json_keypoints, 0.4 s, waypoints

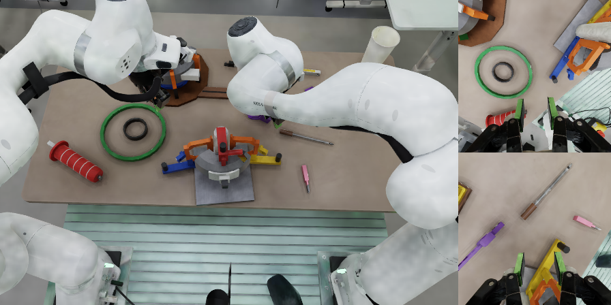R 398 -127 128, -11 -31 -94, -80 -54 27, 41. L 366 193 253, 0 0 -100, -70 -72 0, 38. Camera -150 0 1036, 44 0 -90, 2 -100 1
{"right": {"points": [411.0, -89.5, 241.5, 422.6, -110.3, 120.0, 373.8, -143.1, 136.3]}, "left": {"points": [366.5, 193.1, 372.6, 346.3, 172.0, 252.7, 386.6, 213.3, 252.5]}}

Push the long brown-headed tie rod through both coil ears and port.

{"right": {"points": [431.3, -92.2, 206.1, 447.4, -136.3, 91.6, 387.6, -142.3, 101.7]}, "left": {"points": [366.4, 193.2, 372.5, 346.2, 172.0, 252.6, 386.5, 213.3, 252.4]}}
